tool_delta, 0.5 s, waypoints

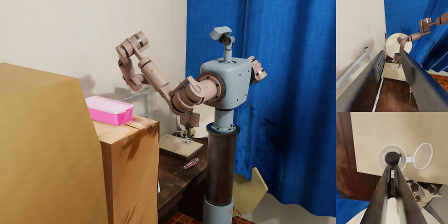R 160 981 2156, -2 100 -4, -90 0 43, 4. L -82 494 1887, 41 34 85, 90 1 -44, 30. Camera 1089, 0 34 94, 100 0 0

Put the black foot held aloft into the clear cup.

R498499522499500500513 L500500500500500500499
